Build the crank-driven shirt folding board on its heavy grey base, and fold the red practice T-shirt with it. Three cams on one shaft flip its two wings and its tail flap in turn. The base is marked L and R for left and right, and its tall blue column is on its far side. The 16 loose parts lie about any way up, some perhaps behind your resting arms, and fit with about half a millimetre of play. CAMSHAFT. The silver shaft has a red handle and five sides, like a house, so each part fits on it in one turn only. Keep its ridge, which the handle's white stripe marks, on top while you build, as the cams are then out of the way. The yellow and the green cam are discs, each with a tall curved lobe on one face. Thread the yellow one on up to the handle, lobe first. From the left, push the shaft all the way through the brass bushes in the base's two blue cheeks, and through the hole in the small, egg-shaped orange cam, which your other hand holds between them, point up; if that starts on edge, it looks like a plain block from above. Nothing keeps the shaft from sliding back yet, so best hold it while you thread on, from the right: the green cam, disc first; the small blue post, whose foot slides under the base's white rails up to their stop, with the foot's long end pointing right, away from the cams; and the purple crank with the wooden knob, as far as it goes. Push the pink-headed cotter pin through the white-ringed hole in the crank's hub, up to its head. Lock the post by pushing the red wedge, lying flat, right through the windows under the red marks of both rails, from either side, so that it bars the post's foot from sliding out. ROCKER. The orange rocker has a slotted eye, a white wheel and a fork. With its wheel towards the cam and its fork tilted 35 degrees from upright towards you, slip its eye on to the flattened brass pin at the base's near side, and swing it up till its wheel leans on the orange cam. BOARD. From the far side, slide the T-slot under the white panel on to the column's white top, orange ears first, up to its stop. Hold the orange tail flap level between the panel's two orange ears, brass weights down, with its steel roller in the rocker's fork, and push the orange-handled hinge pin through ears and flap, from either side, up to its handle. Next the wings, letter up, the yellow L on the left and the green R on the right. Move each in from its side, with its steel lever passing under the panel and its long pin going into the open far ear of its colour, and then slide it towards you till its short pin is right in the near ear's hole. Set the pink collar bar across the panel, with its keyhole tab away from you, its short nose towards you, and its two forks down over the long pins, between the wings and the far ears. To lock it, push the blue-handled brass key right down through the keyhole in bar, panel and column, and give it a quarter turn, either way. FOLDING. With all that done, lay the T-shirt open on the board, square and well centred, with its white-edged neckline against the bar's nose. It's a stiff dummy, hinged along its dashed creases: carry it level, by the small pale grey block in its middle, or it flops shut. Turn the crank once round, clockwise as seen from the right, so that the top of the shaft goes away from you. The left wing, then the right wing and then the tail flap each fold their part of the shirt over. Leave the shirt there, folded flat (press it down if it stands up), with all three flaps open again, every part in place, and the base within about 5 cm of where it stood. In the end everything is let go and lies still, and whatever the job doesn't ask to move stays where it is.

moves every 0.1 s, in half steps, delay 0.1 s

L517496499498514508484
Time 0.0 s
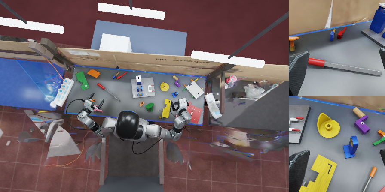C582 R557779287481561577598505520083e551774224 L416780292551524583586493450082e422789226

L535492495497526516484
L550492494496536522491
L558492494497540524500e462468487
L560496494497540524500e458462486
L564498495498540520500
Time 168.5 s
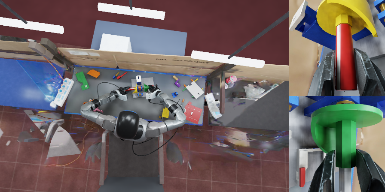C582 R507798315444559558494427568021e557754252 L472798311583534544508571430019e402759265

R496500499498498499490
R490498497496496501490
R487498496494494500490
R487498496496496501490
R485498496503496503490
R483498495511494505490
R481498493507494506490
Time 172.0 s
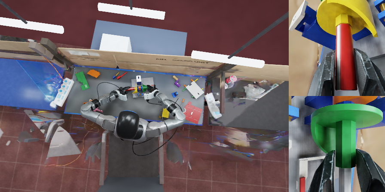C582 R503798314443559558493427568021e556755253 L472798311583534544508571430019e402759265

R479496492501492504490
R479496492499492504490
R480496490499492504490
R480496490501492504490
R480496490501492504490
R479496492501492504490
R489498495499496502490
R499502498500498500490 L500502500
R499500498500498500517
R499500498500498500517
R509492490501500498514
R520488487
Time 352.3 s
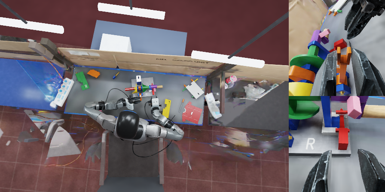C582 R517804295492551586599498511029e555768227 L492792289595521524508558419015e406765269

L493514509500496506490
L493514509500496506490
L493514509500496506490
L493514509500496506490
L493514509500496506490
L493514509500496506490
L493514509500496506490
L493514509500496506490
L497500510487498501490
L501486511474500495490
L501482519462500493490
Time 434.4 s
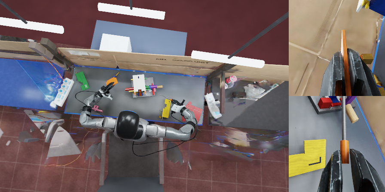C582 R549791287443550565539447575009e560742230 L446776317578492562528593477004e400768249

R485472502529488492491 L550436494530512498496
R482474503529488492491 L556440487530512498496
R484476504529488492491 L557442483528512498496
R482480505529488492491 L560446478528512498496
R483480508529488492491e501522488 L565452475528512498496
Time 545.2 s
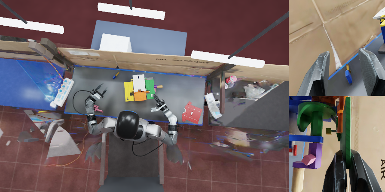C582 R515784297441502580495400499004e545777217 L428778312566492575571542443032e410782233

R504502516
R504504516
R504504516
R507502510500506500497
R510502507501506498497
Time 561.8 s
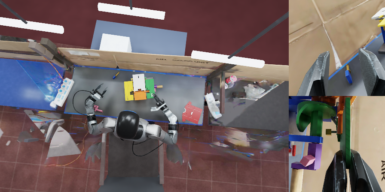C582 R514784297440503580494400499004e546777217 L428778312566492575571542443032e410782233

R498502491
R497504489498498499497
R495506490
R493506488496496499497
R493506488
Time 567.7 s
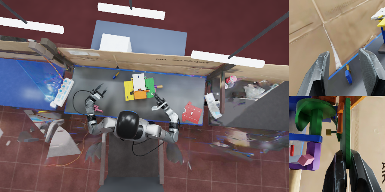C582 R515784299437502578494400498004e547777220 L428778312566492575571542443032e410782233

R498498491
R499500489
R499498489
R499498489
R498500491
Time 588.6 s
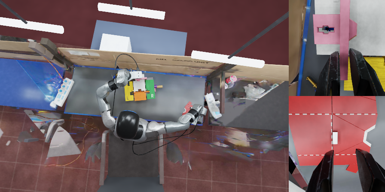C582 R591803263496600499407496537024e559739247 L481776323533594506510503401010e435735292

R520494497502500492500
R519494499502500492500
R519494499502500492500
R521494500500500492500 L499504502
R520494497500500492500 L501508502
R521494498502500492500 L501510502
R522494496500500492500 L499514502
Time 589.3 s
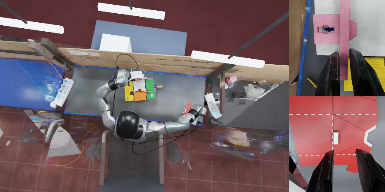C582 R591803263496600499407497537024e559739246 L481776323534594506510503401010e435736292

R520494497500498492500 L499514504498502499491
R522494496500498492500 L499514502
R522494496500498492500 L499510502
R522494496501498490500 L496510501
R523496494499500489500 L498508501
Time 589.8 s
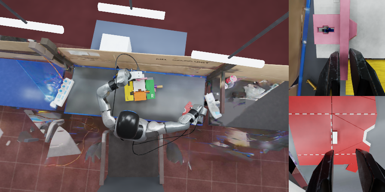C582 R591803263496600500407496537024e559739246 L481777324534594506509503400010e435737292

R520496495500500492500 L496508501
R520496497500500492500 L496506499
R520496497500500492500 L496506499
R520496497500500492500 L496506499
R517496499500500492500 L496506499
R517496499502498492500 L496506499
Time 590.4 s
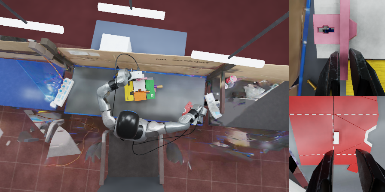C582 R591803263496600499407497537024e559739246 L481777324534594506509503400010e435737292

R517496499502498492500 L496506499
R517494499502498494500 L496506499
R520496497500500492500 L498504499
R522496496500500492500
R522496496500500492500
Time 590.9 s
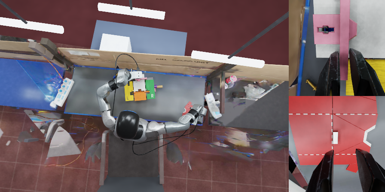C582 R591803264496600500407496537024e559739246 L481778324534594505509502400009e435737292

R520496495500500492500
R520496495500500492500
R520496495500498492500
R520496495500498492500
R520496495500500492500
R520496495500500492500
R520496495500500492500
R520496495500500492500
R520496495500500492500
R520496495500500492500
R520496495500500492500
R516496496500498494500
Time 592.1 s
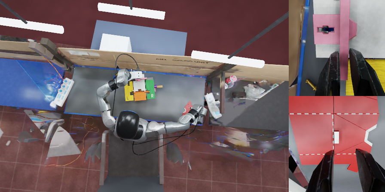C582 R592803263497600500407498537024e559739246 L481778324534594505509502400009e435737292

R511496497
R507498496
R507498496
L500502500
R503500497 L500506500
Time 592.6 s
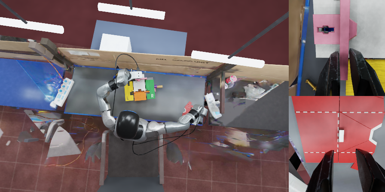C582 R593802263499600500407499537024e559739246 L481778324534594505509502400009e435737292

L500506500
L500506500
L502504501
L502504501
L502504501
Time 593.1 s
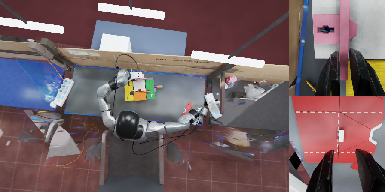C582 R593802263499600500407499537024e559739246 L481780324534594505509502400009e435738293

L500504500
L500504500
L500506500
L499506502
L499506502
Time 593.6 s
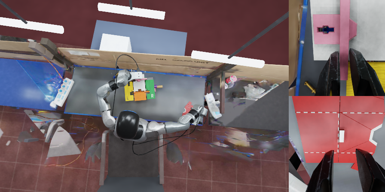C582 R593802263499600500407499536024e559739246 L481781323534594505509502400009e435739293

L499506502
L499506502
L499504502
L499502502
L500502500
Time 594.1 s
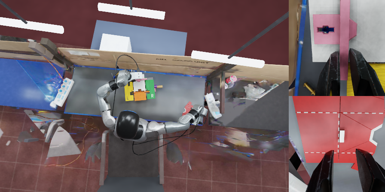C582 R593802263499600499407499536024e559739246 L481782324534594505509502400009e435740293

L498504499499498502491
L498504499
L496506499
L499506498
L498506499
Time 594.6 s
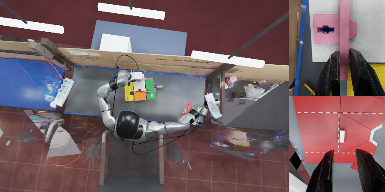C582 R593802263499600499407499536024e559739246 L481782324534594505509502400009e435740293

L498504499
L499500502
hold
hold
hold
hold
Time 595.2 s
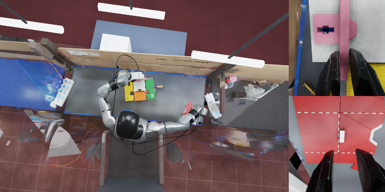C582 R593802263499600499407499536024e559739246 L481782324534594505509502400009e435740293

L501500498502502501491
L504498495501502498491
L504498493
L504500493
L505500489496502499491
L506502485494504498491
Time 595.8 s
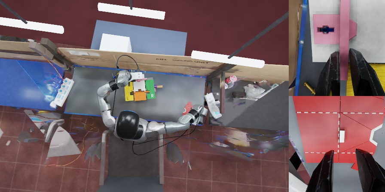C582 R593802263499600499407499536024e559739246 L481782323533594506509503400009e435740293

L506502485494504498491
L506502485494504498491
L506502485494504498491
L506502487494504498491
L506502487494504498491
L506502487494504498491
L506502487494504498491
L506502487494504498491
L506502487494504498491
L505502489494504498491
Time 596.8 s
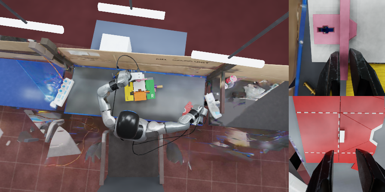C582 R593802263499600499407499536024e559739246 L481782323533594506509503400009e435740293

L505500491
L506500493
L506500493
L504500493
L504500495
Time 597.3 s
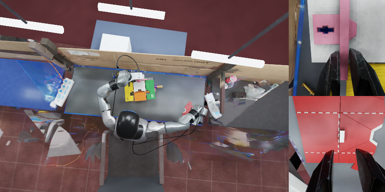C582 R593802263499600499407499536024e559739246 L481782323533594504509501400009e435740293

L499496502502498499491
L495492511506496500491
L497494510504496499517
L498496508502498499517
L493482509504498499513
L487468509
L479450507504498501500
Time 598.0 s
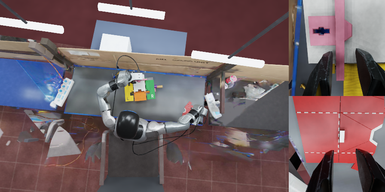C582 R593802263499600499407499536024e559739246 L481781322534594503508500400025e434739292

L476442505
L453460511506484495500
L428480519509468490500
L440490514509470490500
L444498513511472491500
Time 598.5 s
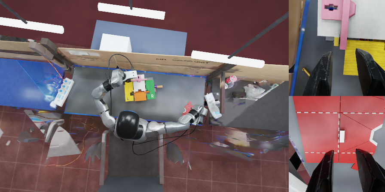C582 R593802263499600499407499536024e559739246 L470774322537593508520500402025e426736289

L437508515512470489500
L432508518512468489500
L437512517513470489500
L437520517513470489500
L436524519513470489500e450516458
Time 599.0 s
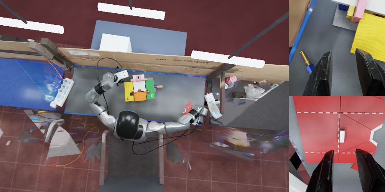C582 R593802263499600499407499536024e559739246 L457780323540590518540500408025e415742283

L441524523513472489500e456512456
L444532521512472489500
L440542520509470490500
L442538527513468489500
L444536534516468488500
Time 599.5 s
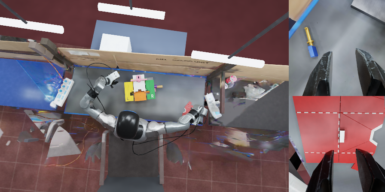C582 R593802263499600499407499536024e559739246 L445791324542586529558499418025e406747274

L448534535515470490500
L461516533514478494500
L468514530513480498500
L469516529511480499500
L468520524509482498500
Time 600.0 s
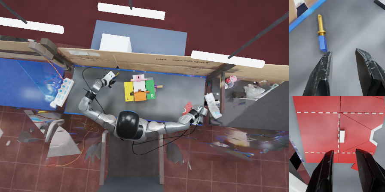C582 R593802263499600499407499536024e559739246 L438799328542582539569499428025e403750270

L473516521507484498500
L476510520509486498500
L478506519506488500500
L479504517506490502500
L479504515506490502500
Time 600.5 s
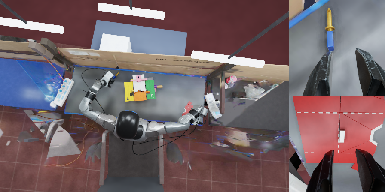C582 R593802263499600499407499536024e559739246 L436803330543580543574497433025e403753269

L477506514505490504500
L480504513505490504500
L480504513506490502500
L480502511506492502500
L482498512505494504500
